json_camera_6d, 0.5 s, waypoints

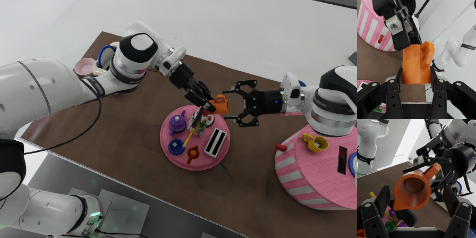R 143 -43 610, -99 6 11, -7 -100 -5, 77. L 111 -39 618, 73 69 5, -33 41 -85, 46. Camera 859, -1 -43 -90
{"right": {"position": [0.143, -0.043, 0.610], "rotation": [-0.104, 0.059, -0.993, -0.069, -0.996, -0.052], "gripper": 0.077}, "left": {"position": [0.111, -0.039, 0.618], "rotation": [0.604, -0.600, -0.525, -0.331, 0.411, -0.849], "gripper": 0.046}}

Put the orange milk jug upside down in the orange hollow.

{"right": {"position": [0.149, -0.040, 0.608], "rotation": [-0.129, 0.023, -0.991, -0.039, -0.999, -0.018], "gripper": 0.076}, "left": {"position": [0.098, -0.040, 0.626], "rotation": [0.610, -0.588, -0.532, -0.324, 0.428, -0.844], "gripper": 0.006}}
